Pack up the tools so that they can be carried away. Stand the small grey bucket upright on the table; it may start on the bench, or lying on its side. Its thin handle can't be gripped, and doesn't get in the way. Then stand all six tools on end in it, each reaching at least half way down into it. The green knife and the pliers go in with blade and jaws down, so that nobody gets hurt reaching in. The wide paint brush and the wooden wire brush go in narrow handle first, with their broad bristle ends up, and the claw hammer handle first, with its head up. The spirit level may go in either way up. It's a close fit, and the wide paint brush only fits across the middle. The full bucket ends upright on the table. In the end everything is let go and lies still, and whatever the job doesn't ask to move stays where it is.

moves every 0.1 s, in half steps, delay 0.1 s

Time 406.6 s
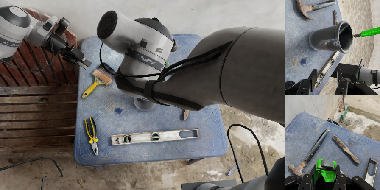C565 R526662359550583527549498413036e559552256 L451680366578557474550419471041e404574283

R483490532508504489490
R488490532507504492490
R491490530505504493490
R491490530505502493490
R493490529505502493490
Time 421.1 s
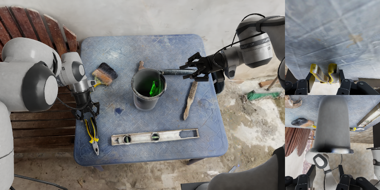C565 R550690365407532481521502402046e599581297 L445747323522566428596500529048e426603302

L561346533535508506490
L545370516525506504490
L547366511528508505490
L548368513533508507490
L555364522539508508490
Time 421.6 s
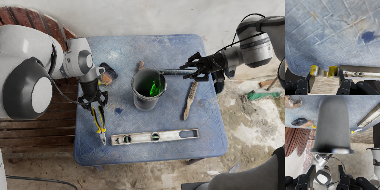C565 R550690366407532481520502402046e599581297 L457728332517580442597497525047e432584292

L563352527543510508490
L565344528544510510490
L562342530545510512490
L557344530545510512490
L557348533547510511490
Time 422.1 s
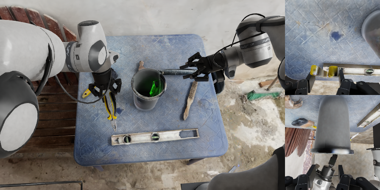C565 R550690366407532481520502402046e599581297 L472706340511594467598495518047e436567275

L556352536547510511490
L557354537547510511490
L559354541547510511490
L560356543547510511490
L562362546549508510490
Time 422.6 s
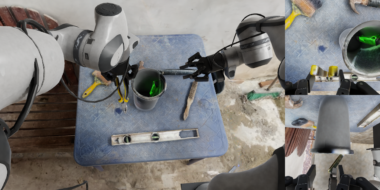C565 R550690366407532481521502402046e599581297 L487681349505600496599495509047e437557259

L562368551549508510490
L560392552549508510490
L559414554546506509490
L545438548537504509490
L543454549533504507490
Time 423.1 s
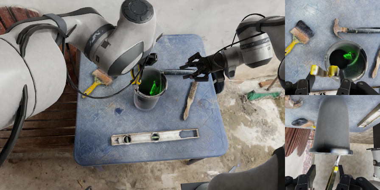C565 R550690366407532481521502402046e599581297 L502662356501597525600499502047e437553250

L538462552531504506490
L536466553530502504490
L533470552525502504490
L524476548521500505490
L519476547518500504490
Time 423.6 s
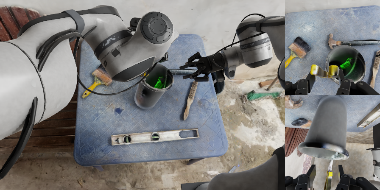C565 R550690366407532481521502402046e599581297 L510658360500591541600501498047e439554250

L513476545516498505490
L511476544515498503490
L511476544515498503490
L511476544515498503490
L509476545516498505490
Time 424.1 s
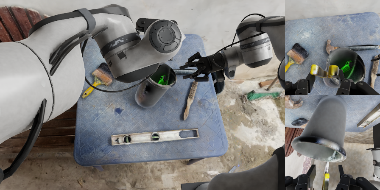C565 R550690366407532481521502402046e599581297 L514657362500588547600502496047e440554251

L505476543514498504490
L501478538511498503490
L495478537508498502490
L492478536506496503490
L491478534506496503490
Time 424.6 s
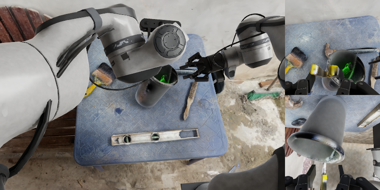C565 R550690366407532481521502402046e599581297 L516657363500586551600503496047e441555252

L491480534506496503490
L493482529505496502490
L493490517
L495496507
hold
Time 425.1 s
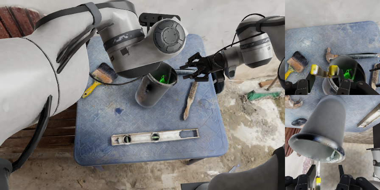C565 R550690366407532481521502402046e599581297 L515654368499585553600503497047e441555252

L498502496
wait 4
L495500496
L494502494
L487506489
L481508481
L473512476
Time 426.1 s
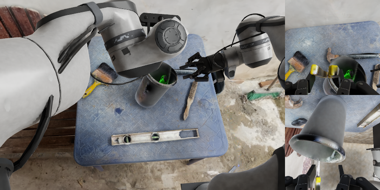C565 R550690366407532481521502402046e599581297 L514655367498585553600504498047e442555253

L469514469
L467512465
L465508462
L465506462
L465504460
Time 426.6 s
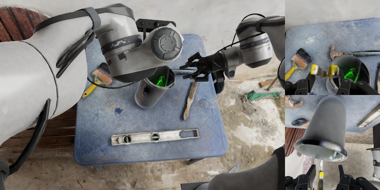C565 R550690366407532481521502402046e599581297 L510658365496585552600506499047e441555251

L466506459
L466506459
L467506461
L467506461
L468508463
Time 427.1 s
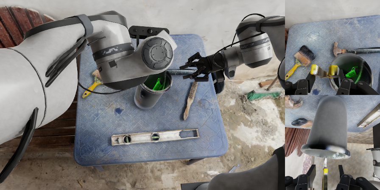C565 R550690366407532481521502402046e599581297 L505661360495585553600506499047e438553248

L470508462
L470510462500504496490
L470510462500504496490
L471508463502504495490
L471506463502502495490
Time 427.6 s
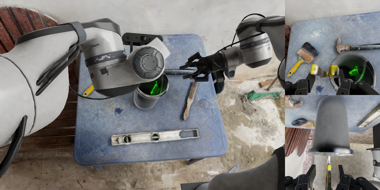C565 R550690366407532481521502402046e599581297 L500664356495585552600507498047e436552246

L473488471498502492490
L475472479493502492490
L481446494486502492490
L482426505481504490490
L483422511480504493490
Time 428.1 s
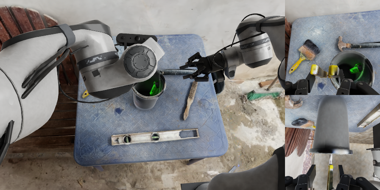C565 R550690366407532481521502402046e599581297 L497662354497587549600504499047e433551243

L485426515481504494490
L490450508487504498490
L496474500492504498490
L499490494495504498490
L499498489495502498490
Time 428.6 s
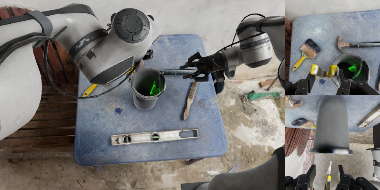C565 R550690366407532481521502402046e599581297 L495652357498590543600502499047e431550240

L499498489
L500498491
L501496493
L499496494
L498494496
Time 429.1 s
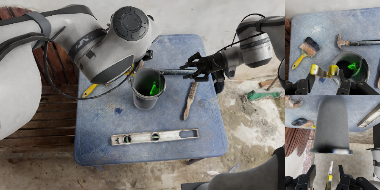C565 R550690366407532481521502402046e599581297 L495652357499591541600502498047e431550240

L498496496
L497498499
hold
hold
hold
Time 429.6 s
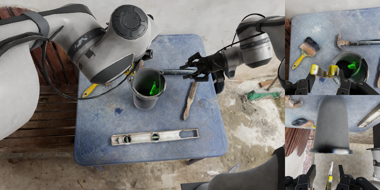C565 R550690366407532481521502402046e599581297 L495651357499591541600502498047e431550240

hold
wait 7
R505508504504496498505 L505500502
R510516506506492494505 L509500504
R524532514512482489508 L520504512
R533548523519474485500 L530506518500502500490
